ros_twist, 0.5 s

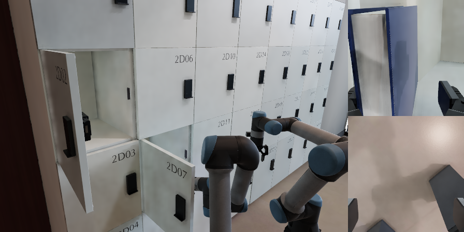R 328 -248 207, -3 4 -100, -67 -74 -1, 85. L 579 128 78, 91 0 -42, 42 -1 91, 60. Camera -333 959 888, 73 -62 -30, -65 -76 0

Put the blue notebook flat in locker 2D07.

right_twist: {linear: {x: 0.000, y: 0.000, z: 0.000}, angular: {x: 0.00, y: 0.00, z: 0.00}}
right_gripper: {position: 0.085}
left_twist: {linear: {x: 0.018, y: -0.001, z: -0.088}, angular: {x: 0.00, y: -0.01, z: -0.01}}
left_gripper: {position: 0.072}
